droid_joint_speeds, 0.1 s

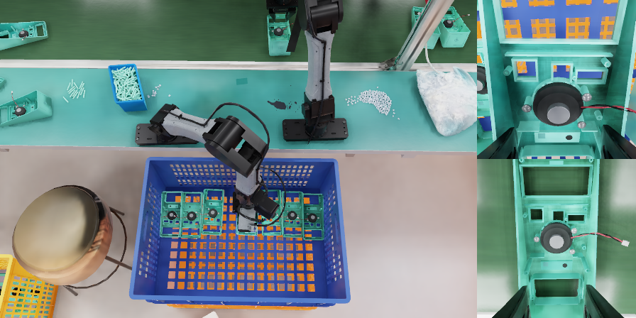R joints 14 116 95 -66 1 13, 388 -141 90, 6 0 -100, 1 -100 0, 39. L joints -127 148 60 -3 -3 55, -175 -17 -221, 6 0 -100, 4 100 0, 58. Camera -547 -3 1057, 40 1 -92, -2 -100 -2

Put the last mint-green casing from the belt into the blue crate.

[-0.02, 0.21, -0.12, 0.23, -0.03, 0.04, 0.61, -0.12, 0.17, -0.29, 0.47, 0.02, -0.23, 0.29]
